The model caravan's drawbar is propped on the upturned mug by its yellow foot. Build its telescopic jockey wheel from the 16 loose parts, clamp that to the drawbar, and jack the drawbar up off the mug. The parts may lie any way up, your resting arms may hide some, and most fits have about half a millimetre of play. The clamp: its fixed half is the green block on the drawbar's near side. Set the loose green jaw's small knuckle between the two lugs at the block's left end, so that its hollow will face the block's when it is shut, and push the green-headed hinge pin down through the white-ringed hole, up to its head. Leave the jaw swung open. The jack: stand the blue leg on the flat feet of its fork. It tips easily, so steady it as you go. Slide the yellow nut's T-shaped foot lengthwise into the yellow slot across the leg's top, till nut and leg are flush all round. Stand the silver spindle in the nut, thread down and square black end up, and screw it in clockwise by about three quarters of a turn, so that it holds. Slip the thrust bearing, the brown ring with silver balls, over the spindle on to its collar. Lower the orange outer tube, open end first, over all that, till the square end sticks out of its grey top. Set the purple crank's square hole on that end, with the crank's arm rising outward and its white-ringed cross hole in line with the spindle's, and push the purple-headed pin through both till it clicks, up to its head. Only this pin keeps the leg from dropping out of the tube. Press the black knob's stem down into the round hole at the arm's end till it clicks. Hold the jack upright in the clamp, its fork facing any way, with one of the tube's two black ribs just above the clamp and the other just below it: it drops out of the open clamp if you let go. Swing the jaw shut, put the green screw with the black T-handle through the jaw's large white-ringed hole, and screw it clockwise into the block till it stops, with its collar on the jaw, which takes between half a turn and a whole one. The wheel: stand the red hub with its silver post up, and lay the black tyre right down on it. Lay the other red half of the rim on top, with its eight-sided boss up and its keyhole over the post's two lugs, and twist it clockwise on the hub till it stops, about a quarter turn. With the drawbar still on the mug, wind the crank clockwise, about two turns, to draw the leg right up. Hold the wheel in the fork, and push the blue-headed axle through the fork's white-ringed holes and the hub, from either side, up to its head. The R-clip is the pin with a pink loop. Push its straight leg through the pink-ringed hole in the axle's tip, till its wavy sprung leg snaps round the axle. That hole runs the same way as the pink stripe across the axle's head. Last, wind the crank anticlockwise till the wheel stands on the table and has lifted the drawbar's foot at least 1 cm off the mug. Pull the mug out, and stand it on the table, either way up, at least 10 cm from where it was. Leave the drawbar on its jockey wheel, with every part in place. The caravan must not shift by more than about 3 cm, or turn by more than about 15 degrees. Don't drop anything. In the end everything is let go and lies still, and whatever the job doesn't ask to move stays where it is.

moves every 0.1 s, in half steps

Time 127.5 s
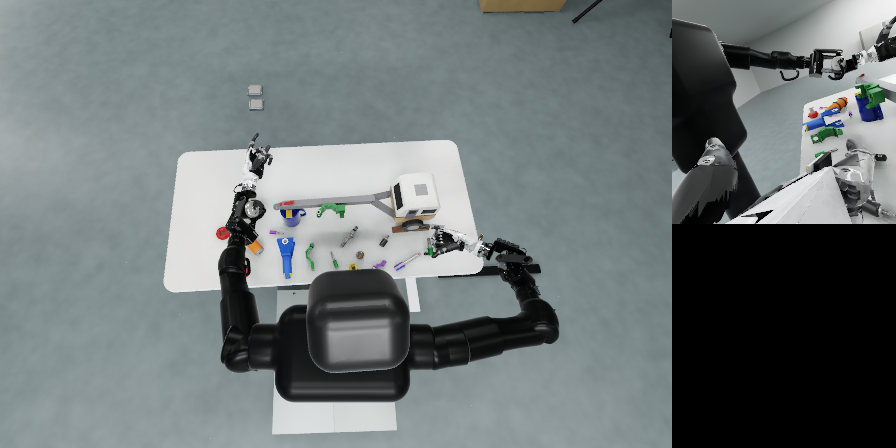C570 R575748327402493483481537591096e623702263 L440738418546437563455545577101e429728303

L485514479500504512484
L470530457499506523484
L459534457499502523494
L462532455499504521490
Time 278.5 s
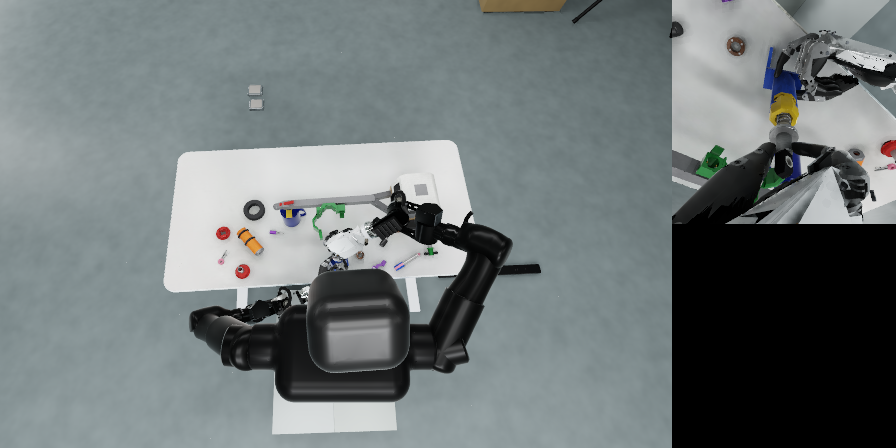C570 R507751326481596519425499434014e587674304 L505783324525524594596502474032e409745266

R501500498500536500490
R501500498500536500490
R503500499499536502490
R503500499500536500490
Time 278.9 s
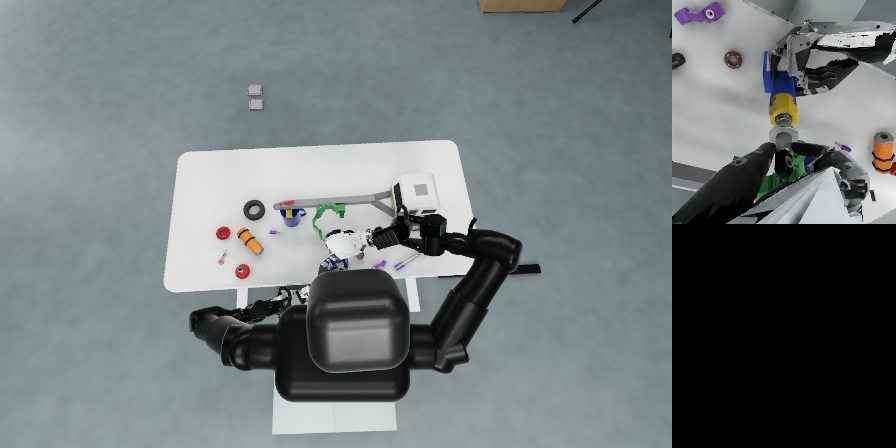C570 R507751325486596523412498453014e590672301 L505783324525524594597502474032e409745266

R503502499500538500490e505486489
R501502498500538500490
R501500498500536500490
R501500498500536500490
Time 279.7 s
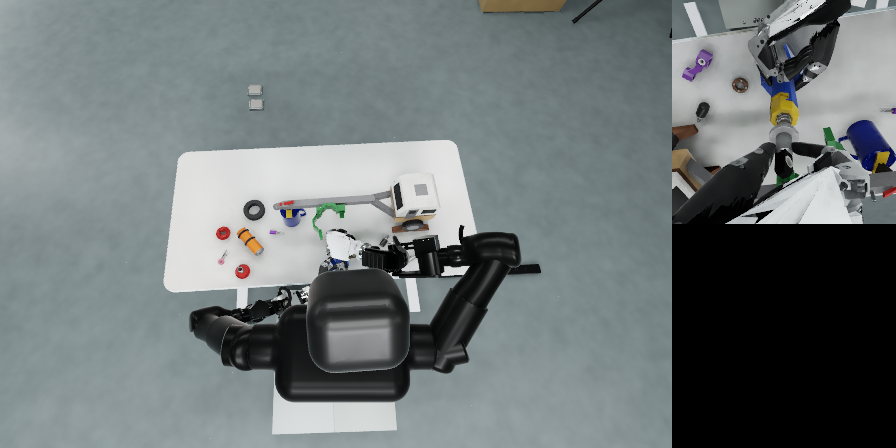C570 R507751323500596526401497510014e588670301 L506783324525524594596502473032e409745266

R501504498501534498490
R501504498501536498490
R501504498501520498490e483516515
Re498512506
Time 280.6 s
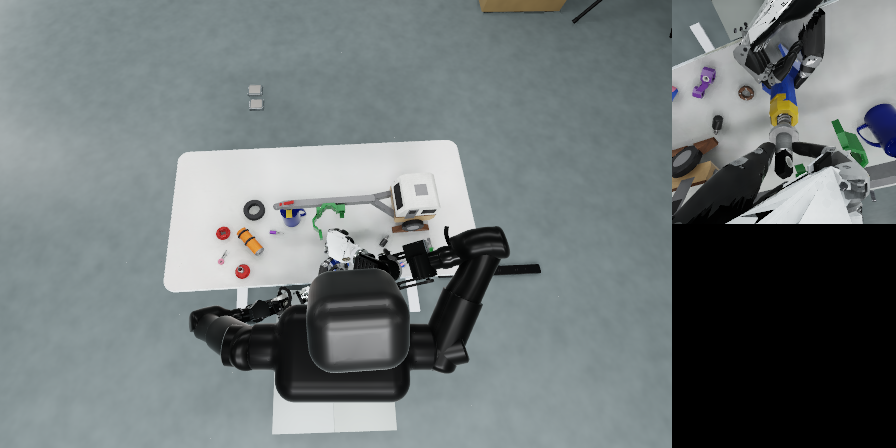C570 R507751323505596526404497529021e583673305 L506783324525524594596502474032e409745266

R500500500500500500517
R500500500500500500505
hold
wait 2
R500500500500484500500
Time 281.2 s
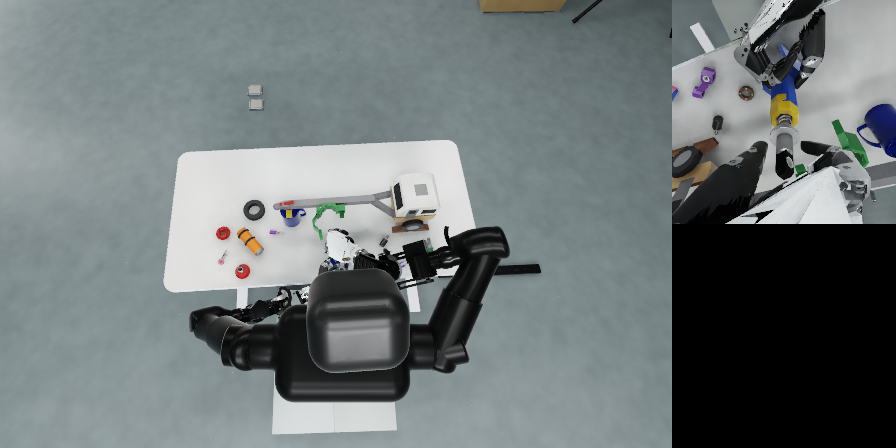C570 R507751322504596527403497526030e584673304 L506783324525524594596502474032e409745266

R500500500500468500500
R506498506500466500500
R505496508500468500500
R504496509500468500500
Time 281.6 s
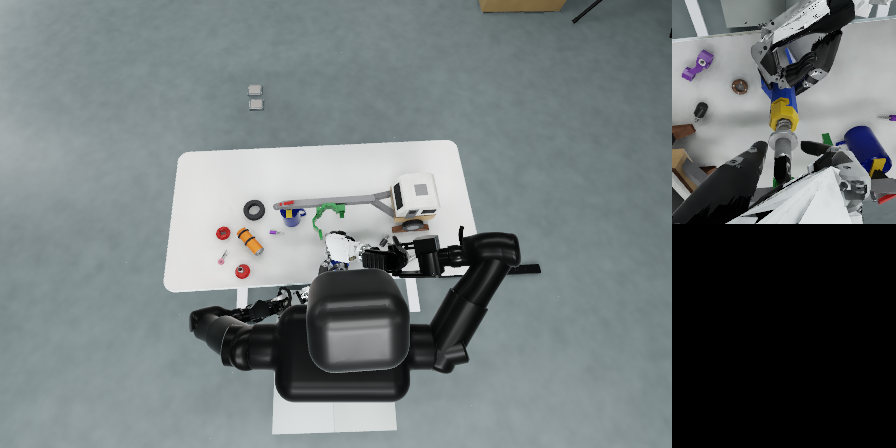C570 R507752323498596526400498500030e590672301 L506783324525524594596502474032e409745266

R502496508502466501500
R502496508502466501500
R503498507500466500500
R503500507500466500500
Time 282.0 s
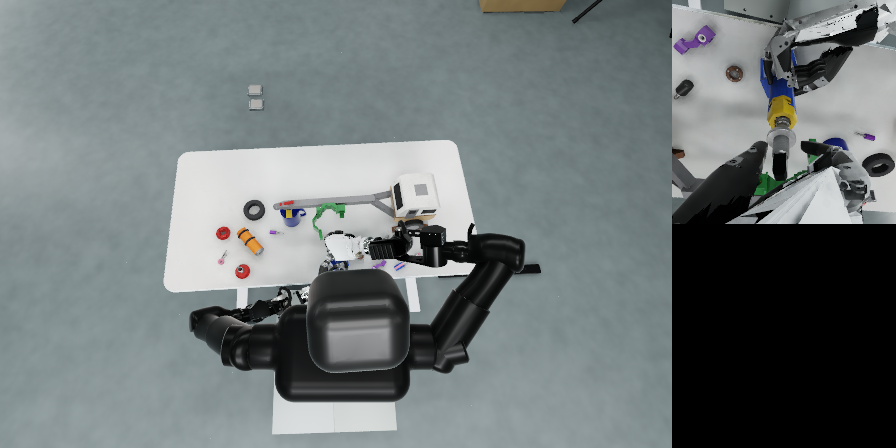C570 R507751324492596525403498477030e592672300 L506783324525524594596502474032e409745266

R501500506500464500500
R501500506500464500500
R501500506501466498500
R501500503501464498500
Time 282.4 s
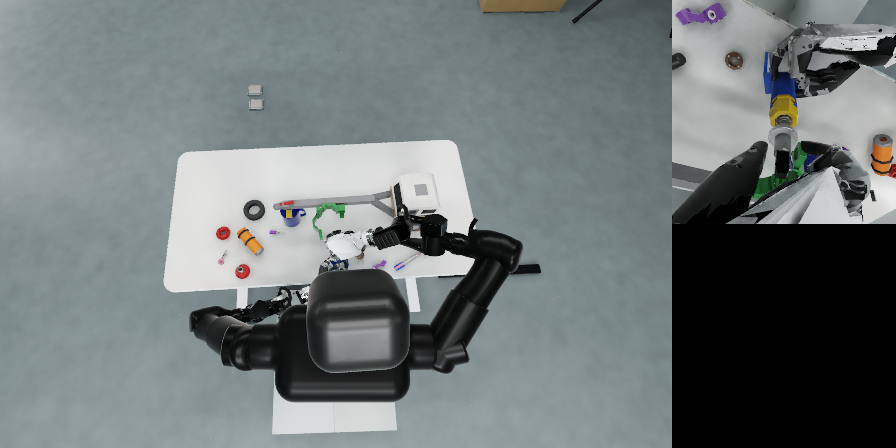C570 R507751325485596522414498449030e591673301 L506783324525524594596502474032e409745266

R499500502500464500500
R498502503500464500500
R498502503500464500500
R496502502500478500467
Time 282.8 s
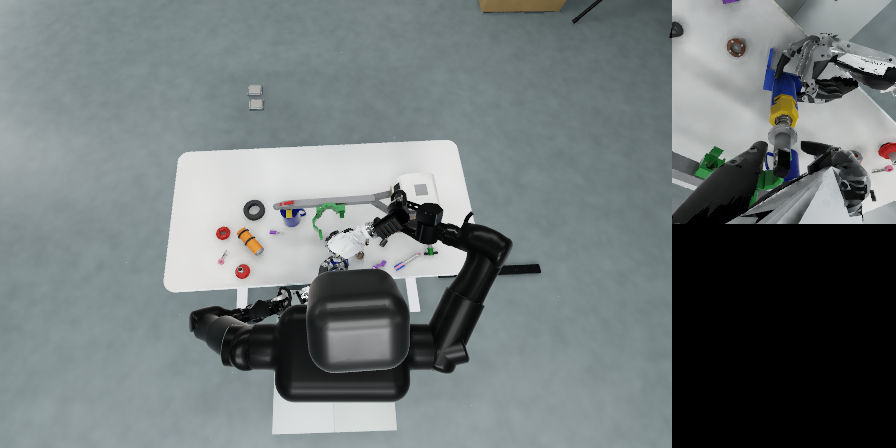C570 R507751326480596518428498430030e587676304 L506783324525524594596502474032e409745266

R497502501500494500467
R498500499500498500491
R498500499500500500490
R498500499500500500490
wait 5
R500500500500514500490
R500500500500530500490
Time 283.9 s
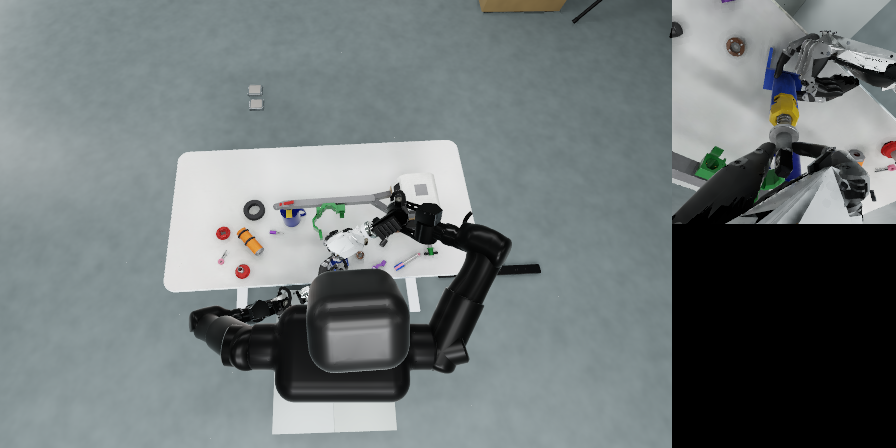C570 R507751326481596519425498434014e587675304 L505783324525524594596502474032e409745266

R501500498502536501490
R501500498502538501490
R503500499499538502490e512480484
R503500499499536502490e509482487
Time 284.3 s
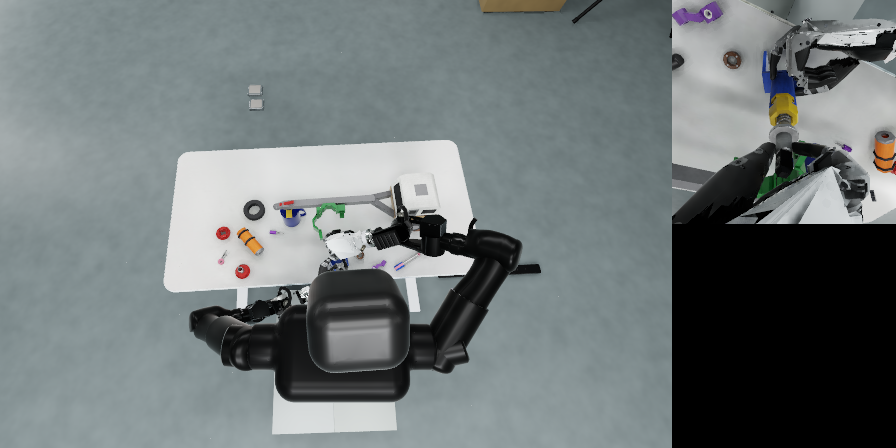C570 R507751325486596523410497457014e591672301 L505783324525524594596502474032e409745266

R502500497501534498490
R502500497500536500490
R503500499500536500490
R503500499498536499490
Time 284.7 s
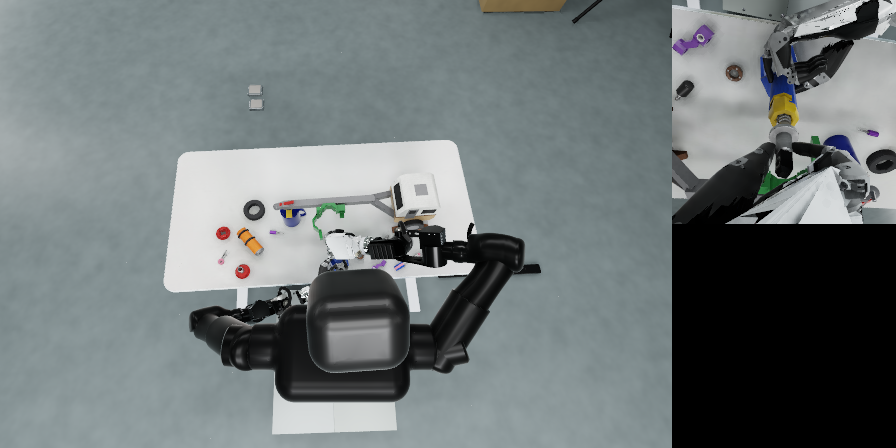C570 R507751324493596526401497483014e591671300 L505783324525524594596502474032e409745266

R502502497498536499490
R501502498501536498490
R501502498501534498490
R501502498500534500490
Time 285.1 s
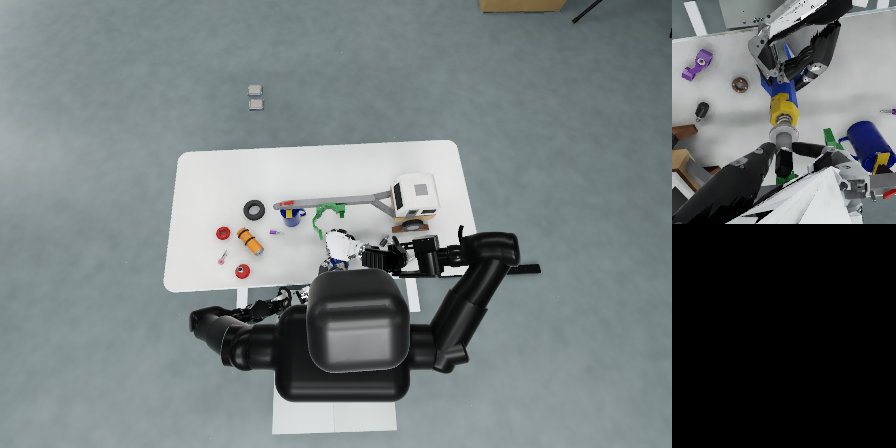C570 R507751324500596526401497510014e588671302 L506783324525524594596502473032e409745266

R501502498500536500490e478518519
R501502498501534498490
R501504498501518498490
R499504497
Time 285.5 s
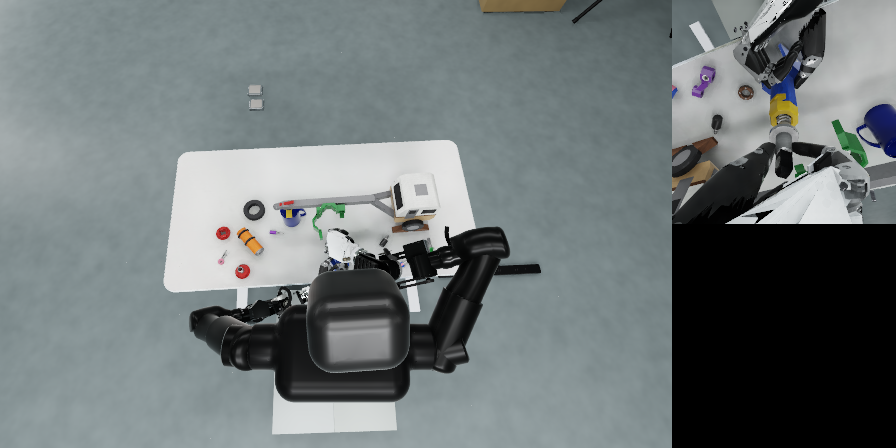C570 R507751323505596527404497528014e584673305 L506783324525524594596502473032e409745266

hold
hold
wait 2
R502500501498502499522
R502500501500502500522
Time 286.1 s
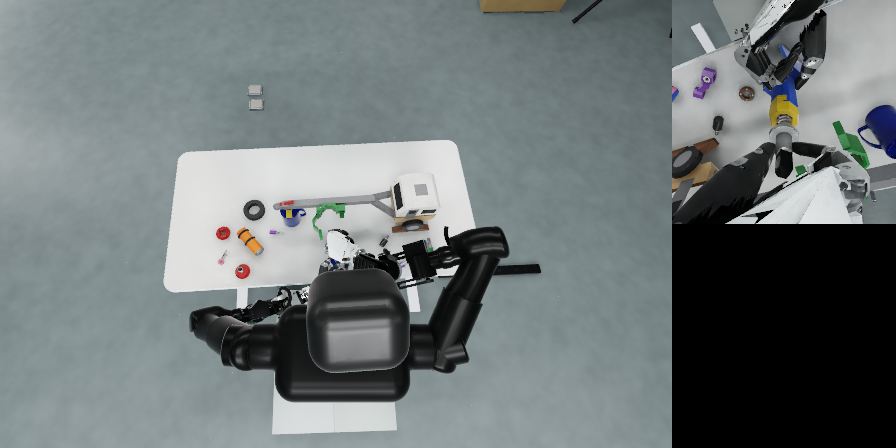C570 R507752323505596526404498529019e584673305 L506783324525524594596502473032e409745266

R501500503500500500514
R500500500500498500505
hold
hold
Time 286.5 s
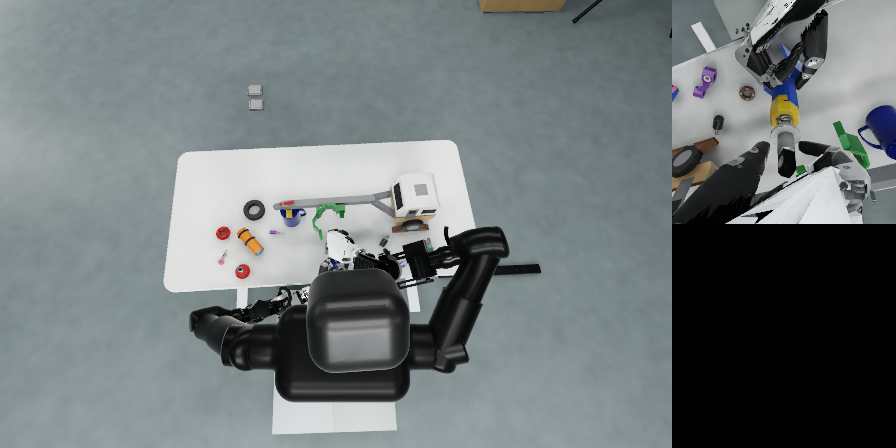C570 R508752323506596526404498528026e584673305 L506783324525524594596502474032e409745266

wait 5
R504494519
R510490537
R514492549498506503500
R515498547492508505500
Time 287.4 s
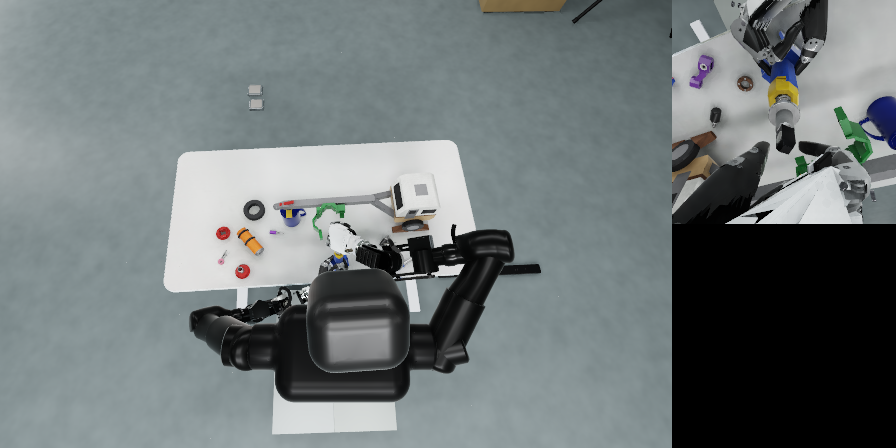C570 R509751329505597524404497529026e587673303 L506783324525524594596502474032e409745266

R515516540482512510507
R513532535474516514507
R518550523470520514508
R521558516470520514507
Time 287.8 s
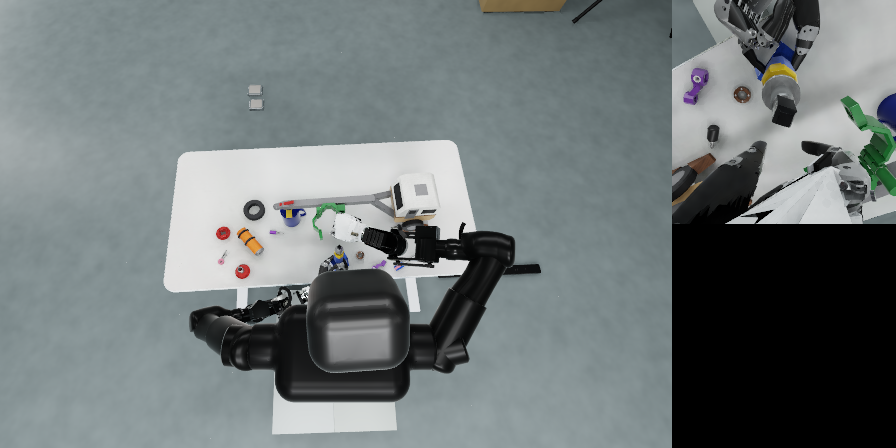C570 R512758335497600506408495540032e591679303 L506783324525524594596502474032e409745266

R525566506469518516508
R529568499469518516507
R534570495469518516508
R536568492470518514507
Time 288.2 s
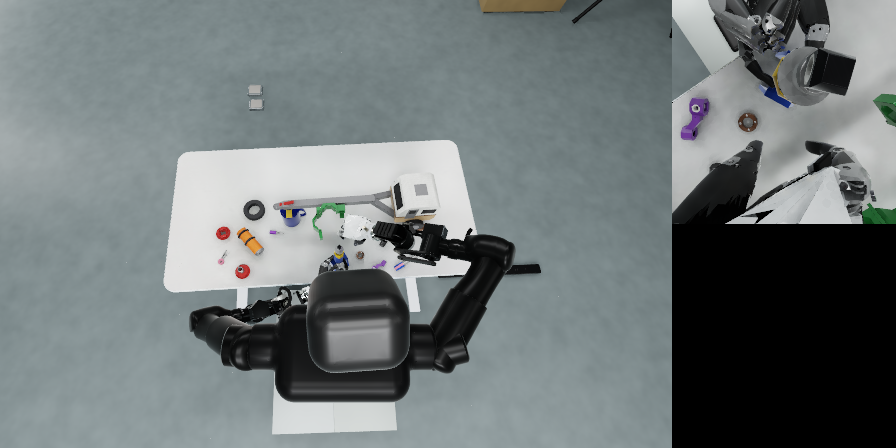C570 R517771334485598486414494551039e595688303 L506783324525524594596502474032e409745266

R527546496480512509505
R526546493482512510500e520540491
R528554489478514512500
R531552489479512508500
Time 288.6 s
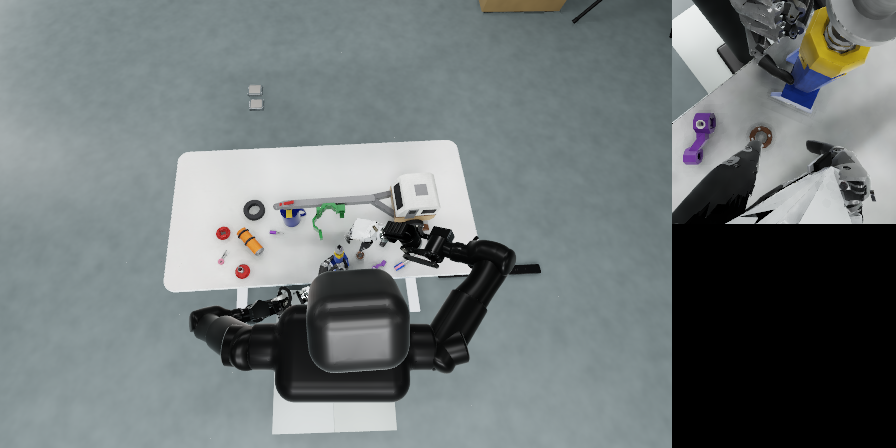C570 R522780332477594474419496559040e599695301 L506783324525524594596502474032e409745266

R524540489483510508500
R523536491485512509500
R524538489484512506500
R519530493488508504500
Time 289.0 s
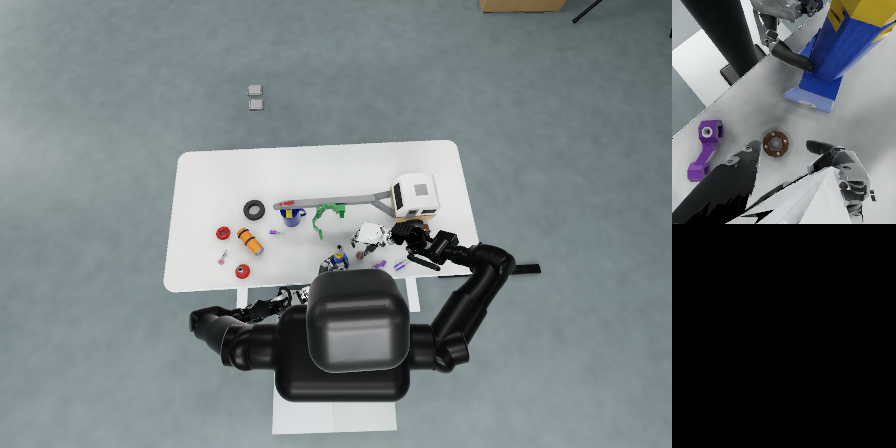C570 R526786331470589467423498564040e601700300 L506783324525524594596502474032e409745266

R510520495493504503500
R505518496
R502518497496502502500
R502516497
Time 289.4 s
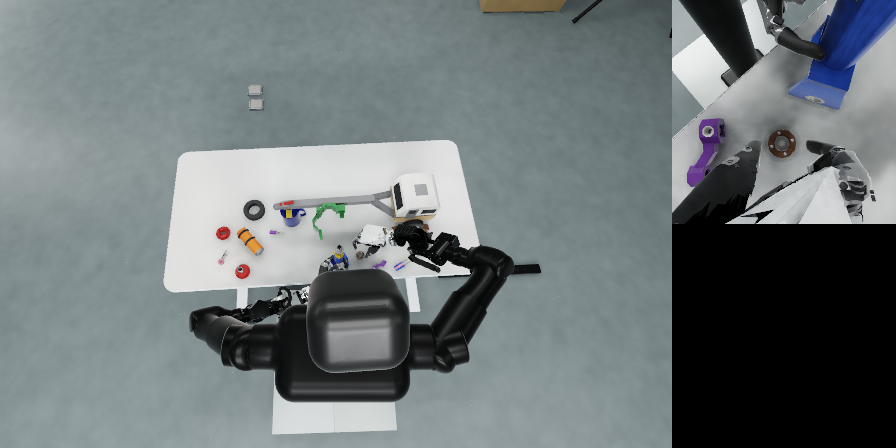C570 R528790330468588464425499566040e601702299 L506783324525524594596502474032e409745266

R501514498
R499514497
R499514497497502501500
R500514496
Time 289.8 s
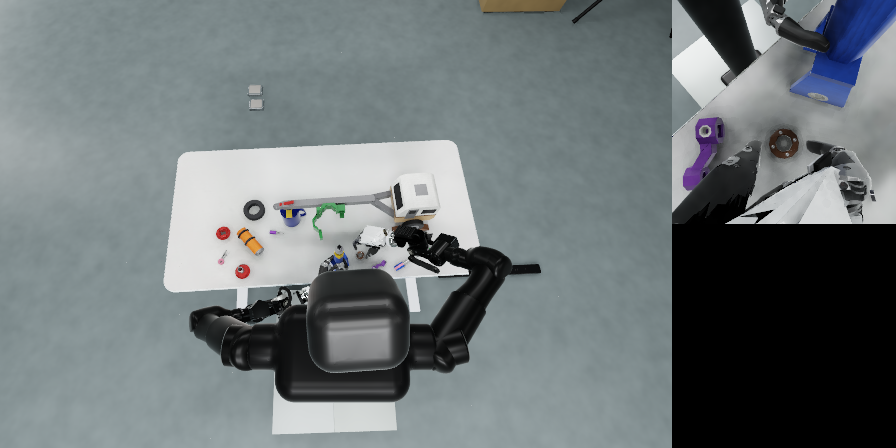C570 R528793330467587464425500567040e601704299 L506783324525524594596502474032e409745266

R499510497
R499504497
hold
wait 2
R498510499
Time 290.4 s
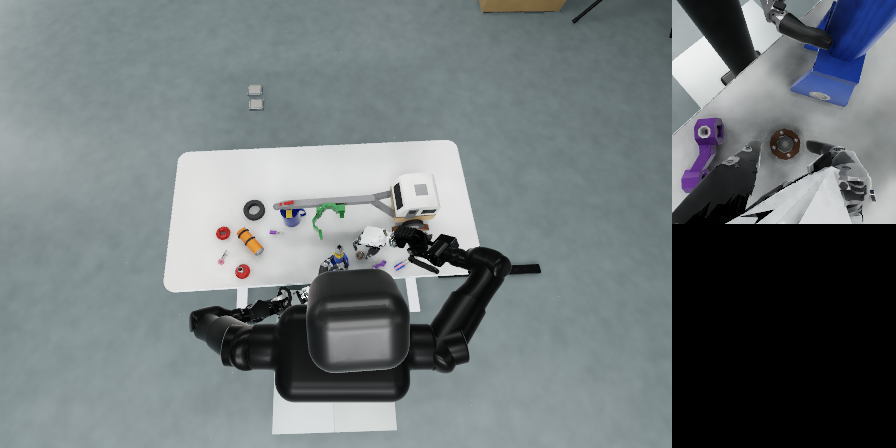C570 R528794330467587463426500567040e600705299 L506783324525524594596502474032e409745266

R498516499
R498518499
R498514499
R500510500
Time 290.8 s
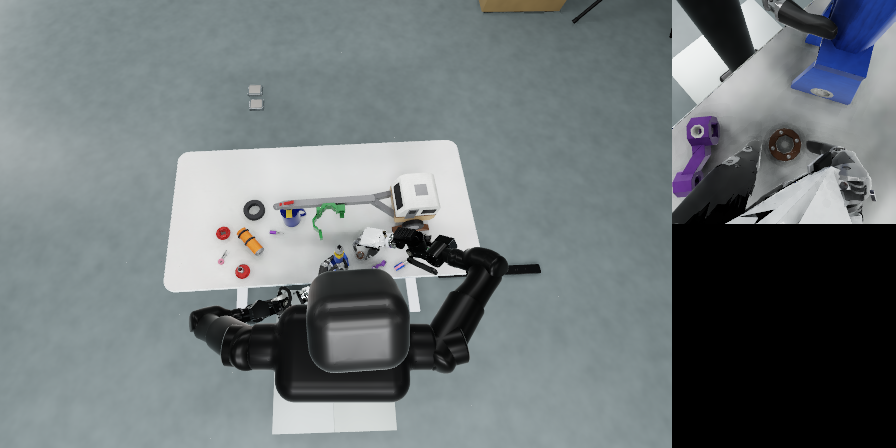C570 R528797330467587463425500567040e600707300 L506783324525524594596502474032e409745266

R500510500
R498512499
R498512499
R498508499499500502489
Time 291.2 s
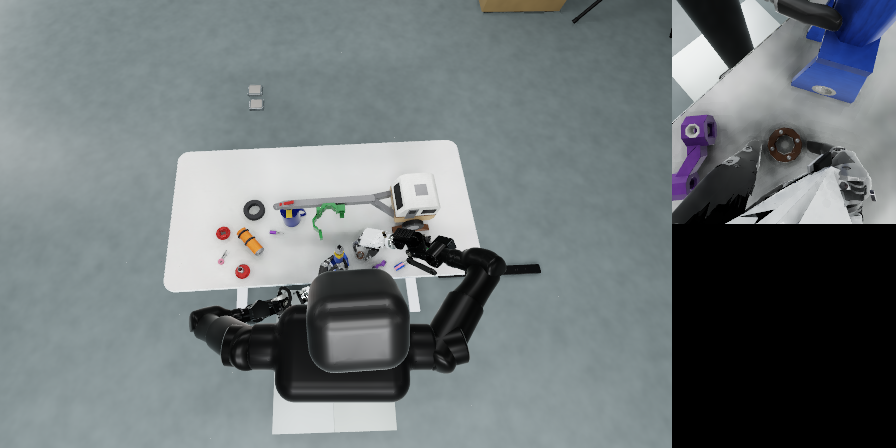C570 R528799330467587463425500567040e599708300 L506783324525524594596502474032e409745266

R500504500499500502489
R500502500500500500488
R498500499500500500493
R498500499
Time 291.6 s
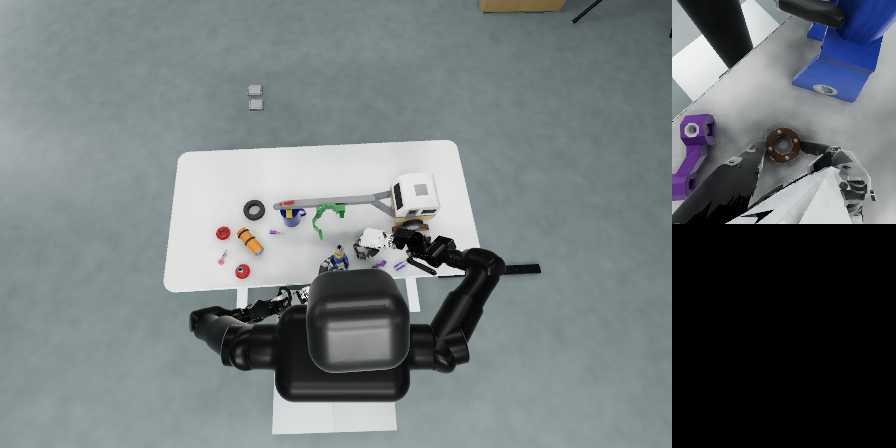C570 R528799330466587463425499567030e599708300 L506783324525524594596502474032e409745266

hold
hold
R499500502500500500474
R499500502500500500474
R500500500500500500474
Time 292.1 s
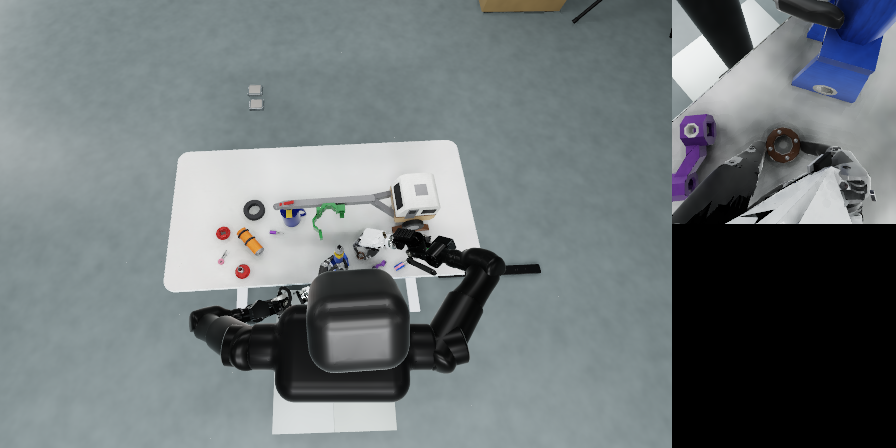C570 R528799330466587463425499567030e599708300 L506783324525524594596502474032e409745266

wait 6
R498482499
R500464500
R500452504
R500452507
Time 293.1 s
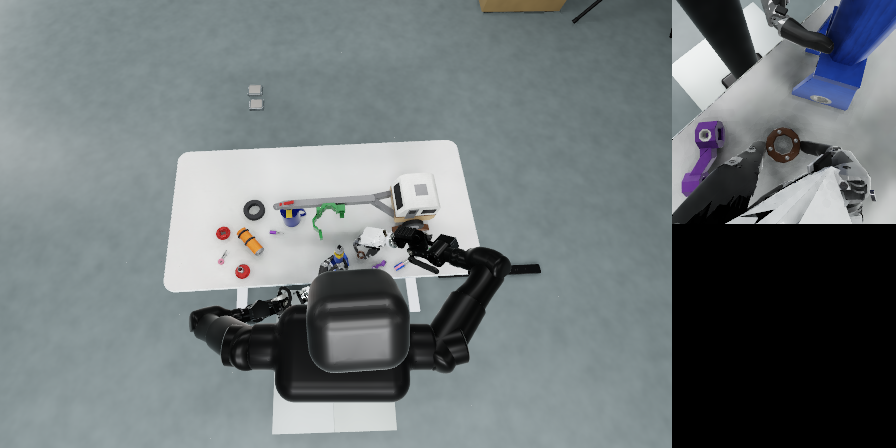C570 R528793329466586462425500566030e601704299 L506783324525524594596502474032e409745266

R492442509
R486432510500504500490
R479416510502506501490
R476406508503508499490
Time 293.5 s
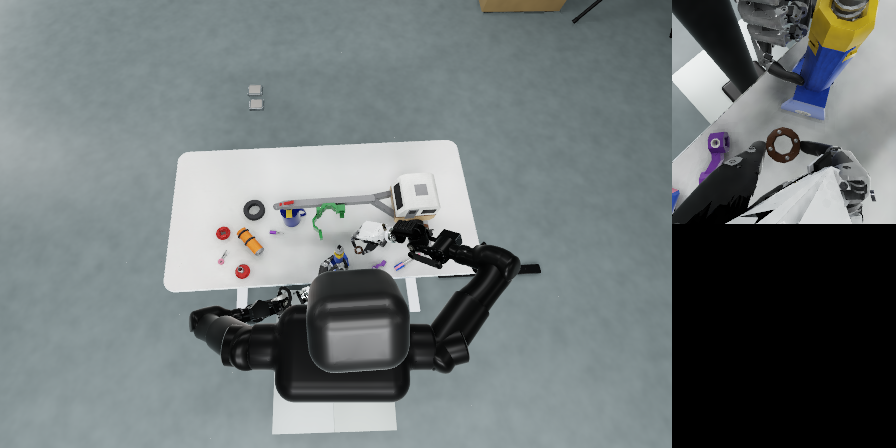C570 R524778330465586463428500569030e602696298 L506783324525524594596502474032e409745266

R474400507503508499490
R475400505503506499490
R475400503503506499490
R474400500503508499490
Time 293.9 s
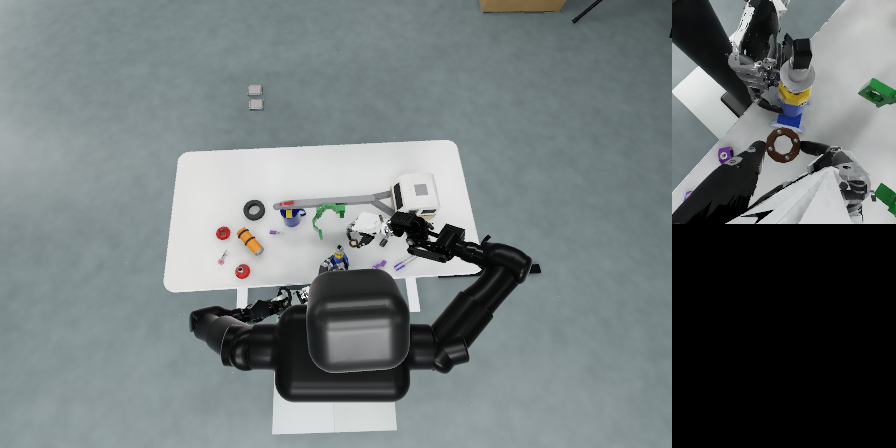C570 R518758330462586465432500573030e603686297 L506783324525524594596502474032e409745266

R469402492504508500490
R465404487506508499490
R468438480504504498490
R475470479504502498490e495494504
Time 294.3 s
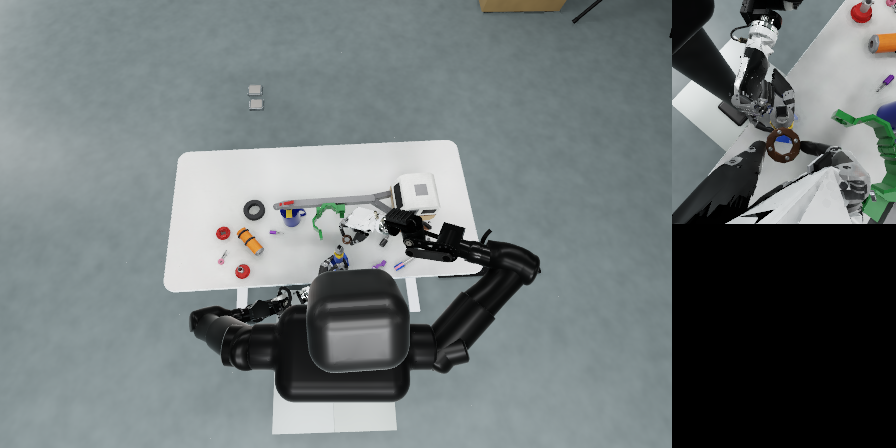C570 R513744328461586469436499577030e602679295 L506783324525524594596502474032e409745266

R480488480e497504505
R487498480500502500490
R486496484
R489494488
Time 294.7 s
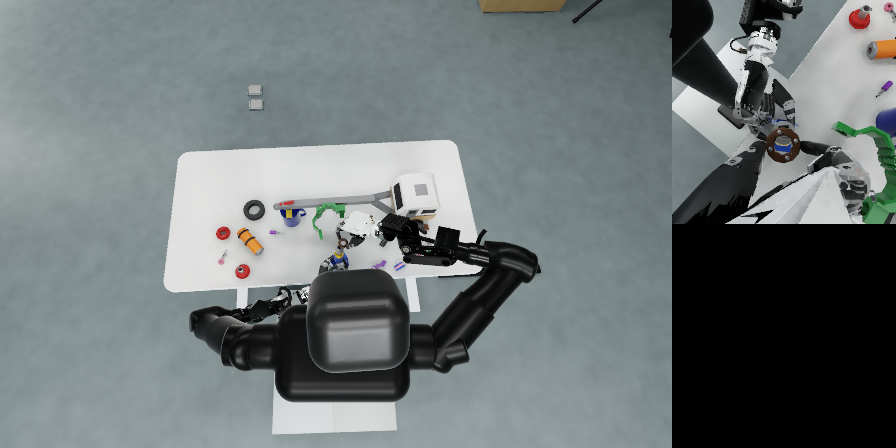C570 R509742324461587470437499578030e601680296 L506783324525524594596502474032e409745266

R489494491500502500490
R489494491
R490494489
R489494491
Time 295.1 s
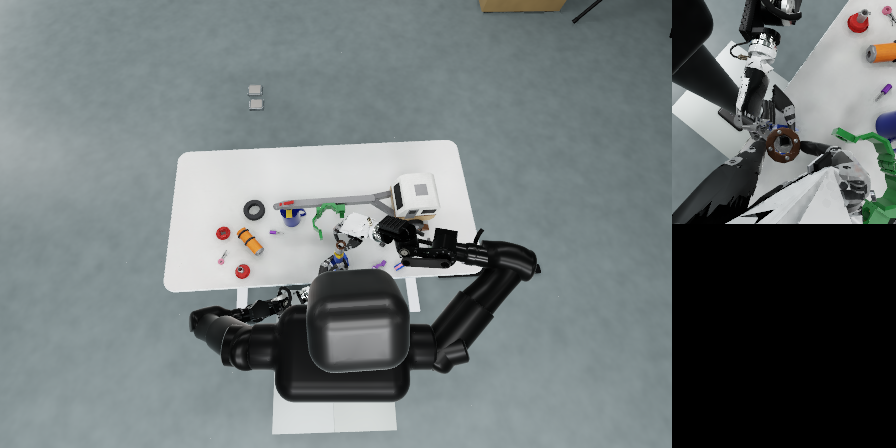C570 R507741322460587470438499579030e600679297 L506783324525524594596502474032e409745266

R494496494
R497498498e496488500
Re497488498
R497494501
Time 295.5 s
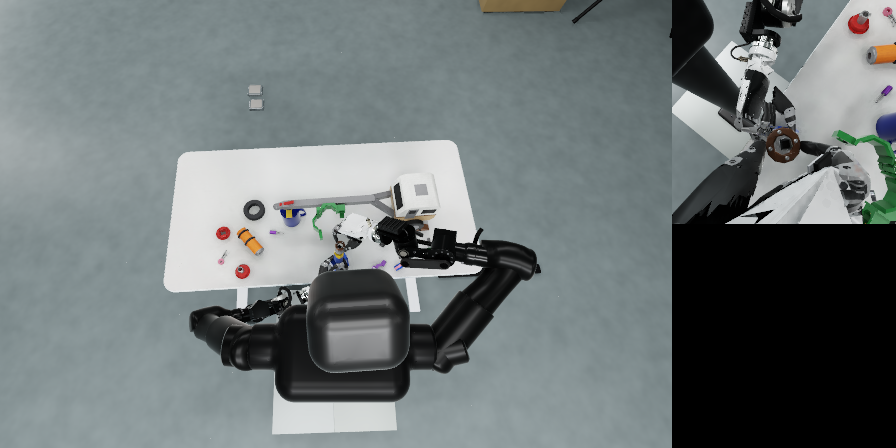C570 R507741322460587470438499579030e600678297 L506783324525524594596502474032e409745266

hold
hold
hold
R500504500
R500508500502500501490
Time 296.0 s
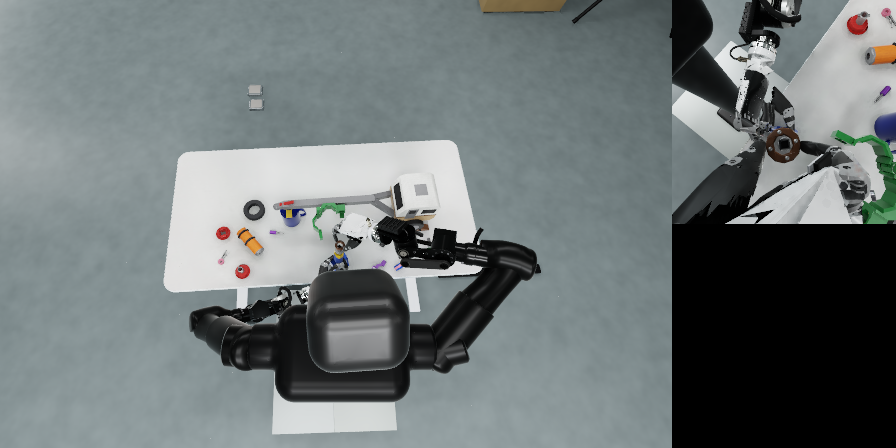C570 R507741322460587471438498579030e600678297 L506783324525524594596502474032e409745266

R500512500
R500512500499500502490
R500510500
R500510500
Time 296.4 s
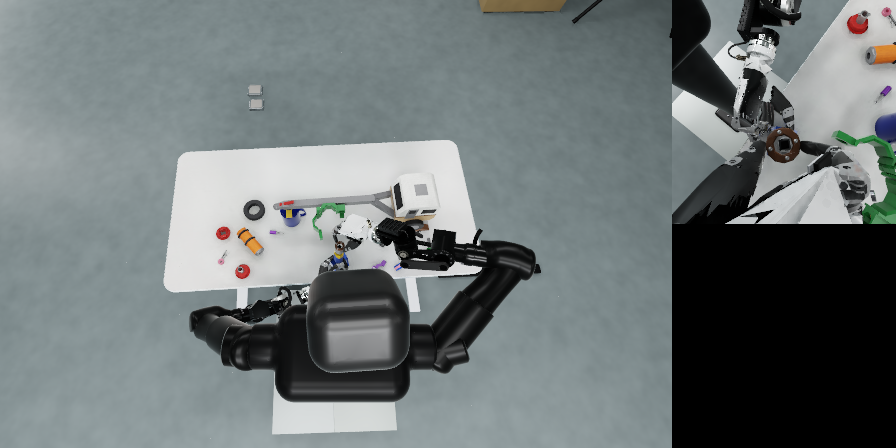C570 R507743322459587471438498578030e600679297 L506783324525524594596502474032e409745266

R500508500
R500508500e496490500
R500508500e496490500
R497502501
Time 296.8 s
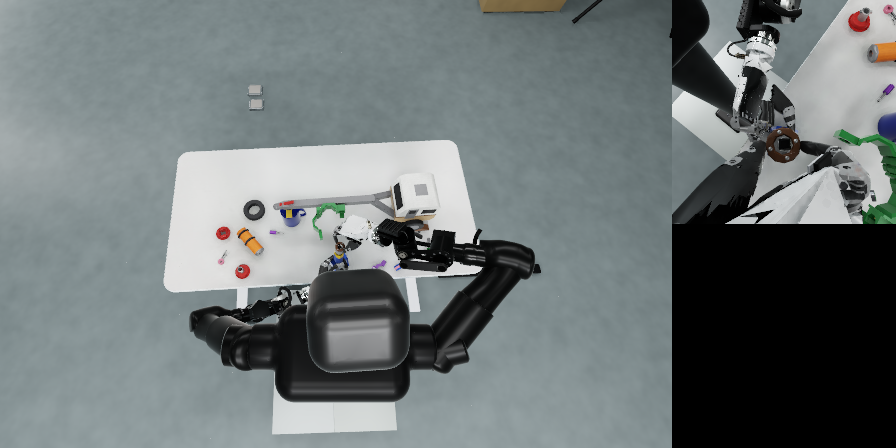C570 R507744322459586471438498579030e599678297 L506783324525524594596502474032e409745266

R500506500
R500508500
R498506499
hold
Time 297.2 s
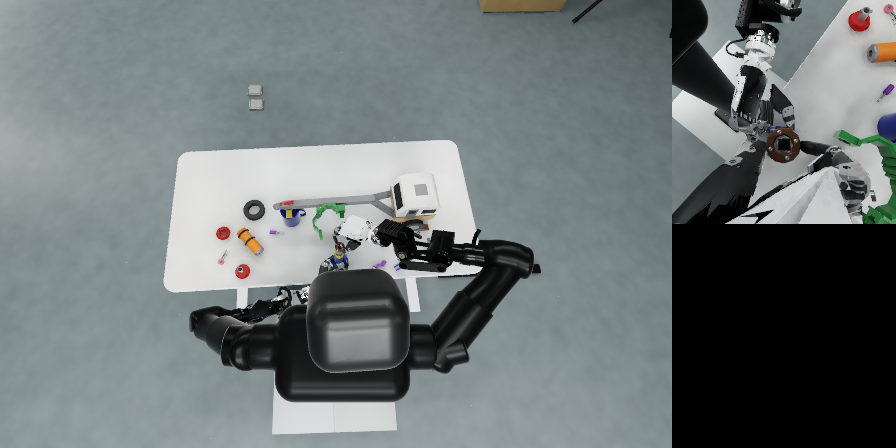C570 R507745322459586471438497579030e599678298 L506783324525524594596502474032e409745266

hold
hold
R502508501
R502512501
R500514500
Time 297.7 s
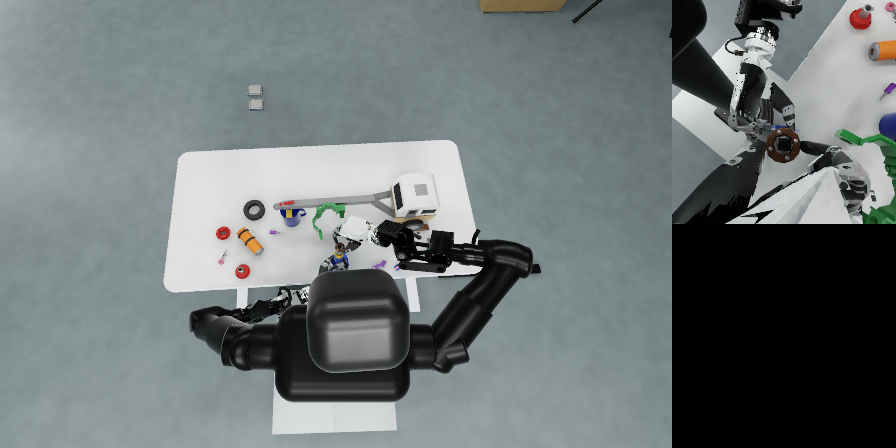C570 R507747322459587471438497579030e599679298 L506783324525524594596502474032e409745266

R498514499
R498514499
R500512500
R500510500
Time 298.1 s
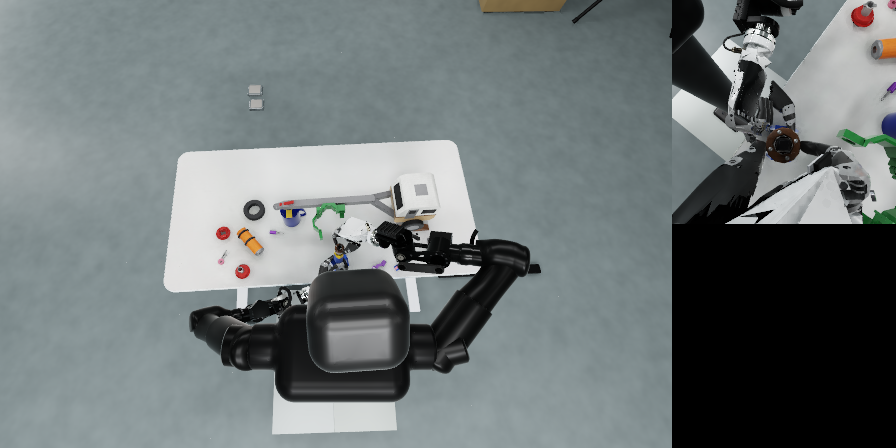C570 R507749322459587471438497579030e598680299 L506783324525524594596502474032e409745266

R500508500
R500510500
R500512500
R500512500
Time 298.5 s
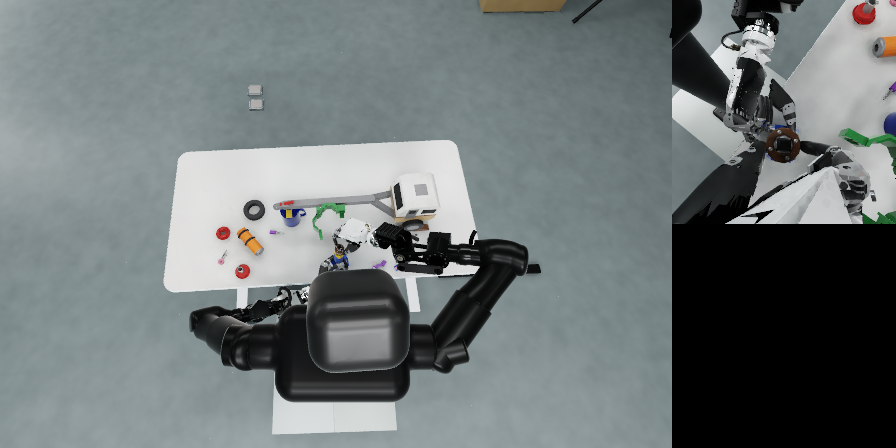C570 R507751322459587471438497579030e598681299 L506783324525524594596502474032e409745266

R500512500e493496503
R500508500e493494503
R496498502
hold
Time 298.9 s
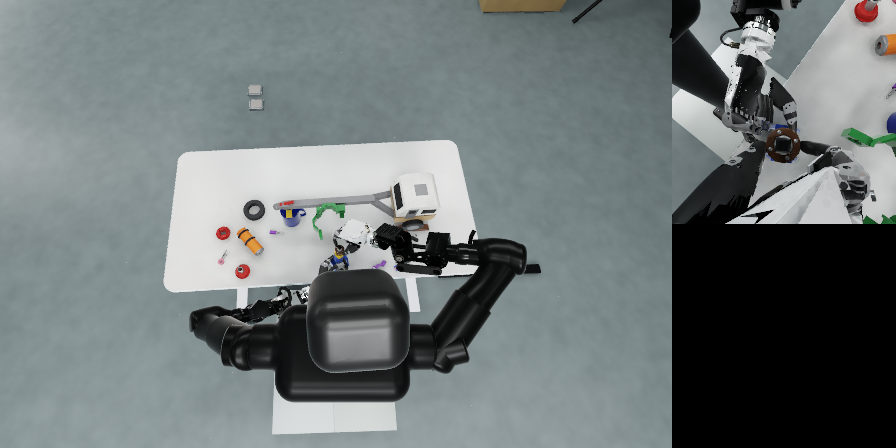C570 R507753322459587471438498579030e598681300 L506783324525524594596502474032e409745266

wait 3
R500500500500500500519
R500500500500500500519
R500500500500500500515
R500500500500500500505
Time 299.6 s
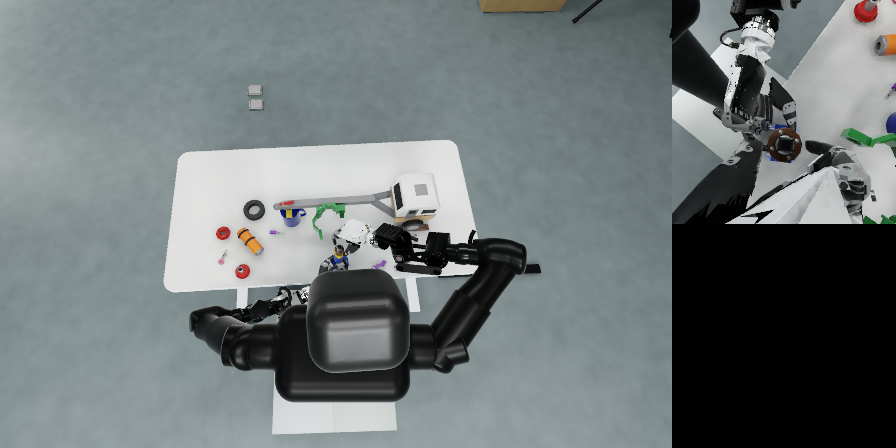C570 R507753322459587471438498579038e597681300 L506783324525524594596502474032e409745266

hold
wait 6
R507484504
R514468511
R522470521500502504500
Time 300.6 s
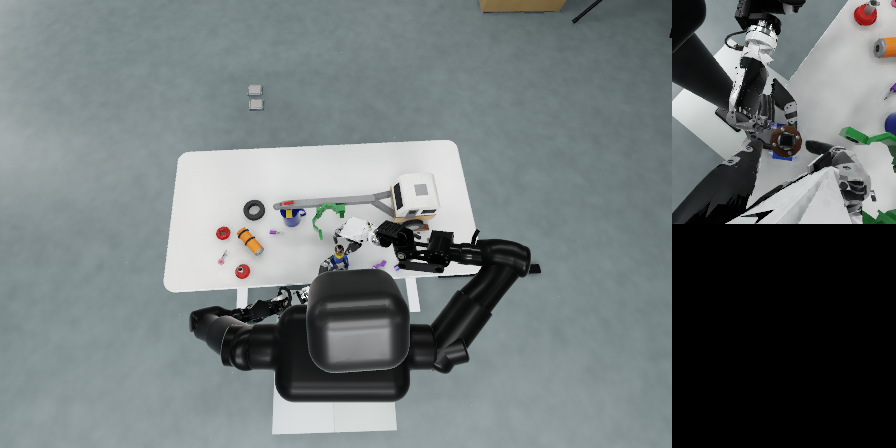C570 R508750322460586470438498578038e598679298 L506783324525524594596502474032e409745266

R528482523495504508500
R531512522485506516500
R529536521479506522500
R529552518477508525505
